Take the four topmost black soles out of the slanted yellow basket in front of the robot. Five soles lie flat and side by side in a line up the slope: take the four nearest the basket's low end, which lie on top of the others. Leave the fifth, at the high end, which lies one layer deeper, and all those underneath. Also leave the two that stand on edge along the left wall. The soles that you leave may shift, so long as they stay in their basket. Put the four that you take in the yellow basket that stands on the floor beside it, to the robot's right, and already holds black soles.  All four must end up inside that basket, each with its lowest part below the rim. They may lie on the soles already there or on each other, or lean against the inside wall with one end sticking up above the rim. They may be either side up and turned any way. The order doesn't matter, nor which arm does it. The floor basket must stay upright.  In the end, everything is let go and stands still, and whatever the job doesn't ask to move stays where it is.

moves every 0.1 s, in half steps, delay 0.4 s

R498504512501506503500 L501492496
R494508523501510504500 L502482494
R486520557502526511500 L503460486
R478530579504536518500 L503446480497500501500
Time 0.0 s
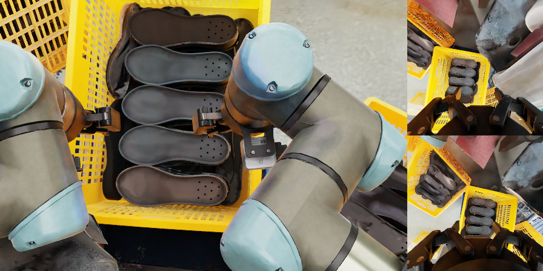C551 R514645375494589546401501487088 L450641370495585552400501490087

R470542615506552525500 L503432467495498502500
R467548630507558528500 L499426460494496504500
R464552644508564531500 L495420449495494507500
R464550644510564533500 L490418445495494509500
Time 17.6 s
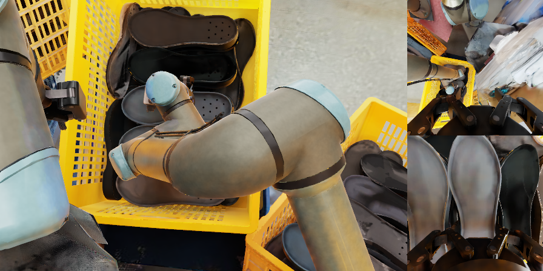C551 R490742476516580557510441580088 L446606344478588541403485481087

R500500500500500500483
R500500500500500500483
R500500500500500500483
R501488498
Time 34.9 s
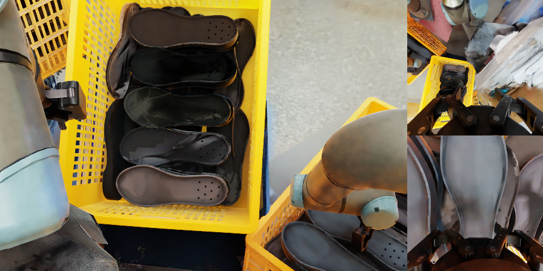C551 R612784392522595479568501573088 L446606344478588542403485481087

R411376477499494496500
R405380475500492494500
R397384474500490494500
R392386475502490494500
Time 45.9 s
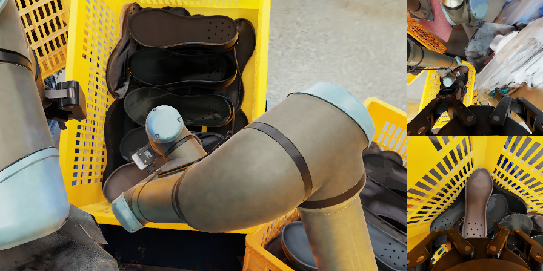C551 R475747436493591542437464569088 L446606344478588542403485481087

R500504500
hold
hold
hold
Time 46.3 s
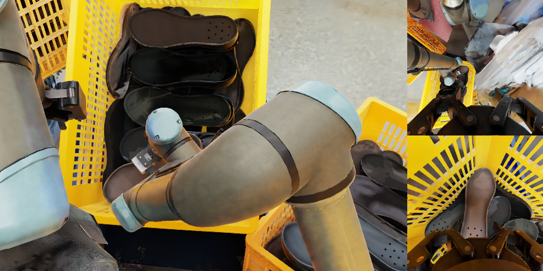C551 R474752438492591541435465567088 L446606344478588542403485481087

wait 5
R500502500499502502500
R498502499498504506500
R496502501495508513500
R496504501492510516500
R497504501493508514500
R497502501496506511500
R499500502498502506500
R500500500
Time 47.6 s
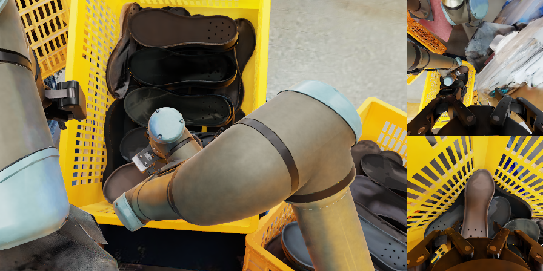C551 R474753437489592539439463570088 L446606344478588542403485481087

hold
hold
hold
R499506504503502499500
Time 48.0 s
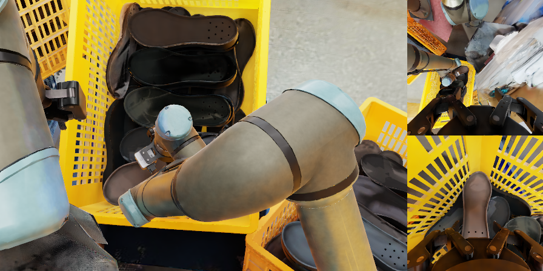C551 R473753438485592537443461573088 L446606344478588542403485481087

R495512507503502497500
R495518509504504495500
R495512507
R495514507
R495516507503502497500
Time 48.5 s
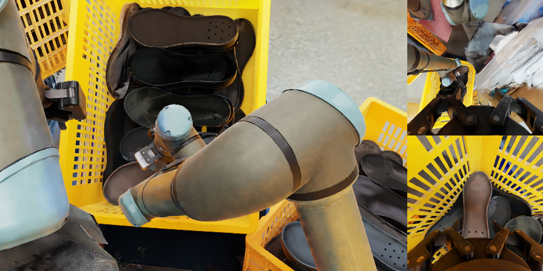C551 R473754438485592537443461573088 L446606344478588542403485481087

R495520509
R496512505
R497512508
R497514508
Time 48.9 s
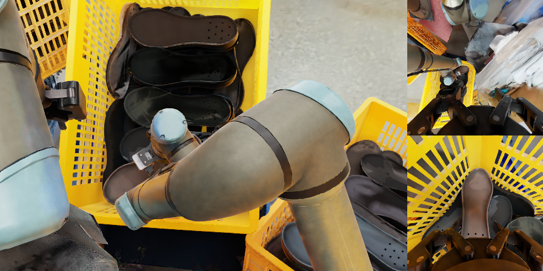C551 R473756439488591539444462573088 L446606344478588542403485481087

R497516508
R498512506
R501508504
R501508504
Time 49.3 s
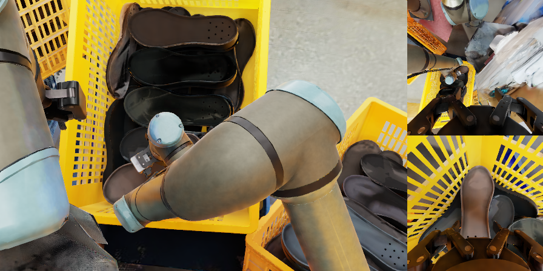C551 R472759440489591540444461573088 L446606344478588542403485481087

R499510504
R498510506
R498510506
R500508506
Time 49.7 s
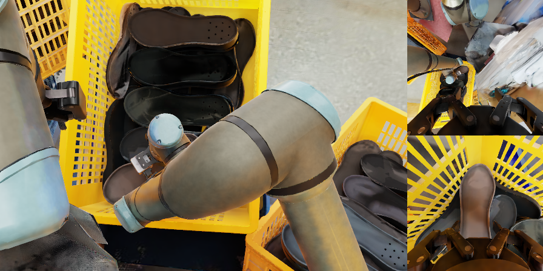C551 R472761441489591540444461573088 L446606344478588542403485481087

R499510504
R499510504
R499510504
R498510506
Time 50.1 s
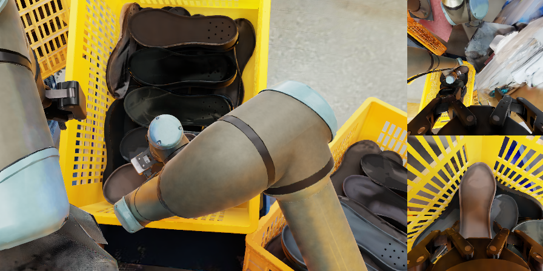C551 R472763442489591540444461573088 L446606344478588542403485481087

R499506504
R499504502
R500500500501500498478
R500498500501500498478
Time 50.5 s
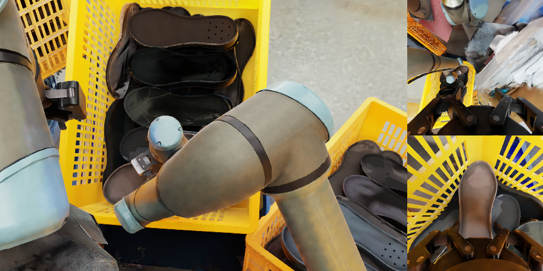C551 R471765443489591540444461573088 L446606344478588542403485481087

R500498500500500500479
R500498500500500500483
R500498500500500500483
R500498500500500500483
